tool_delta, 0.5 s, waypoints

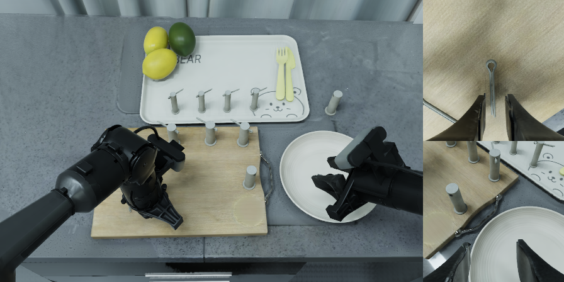R 187 569 277, -53 67 51, 69 -1 73, 37. L -115 669 255, 1 100 1, 76 0 -65, 13. Camera 705, 0 86 51, 100 1 0

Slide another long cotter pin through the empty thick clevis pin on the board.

R500500500500499500501 L502499509500501499499
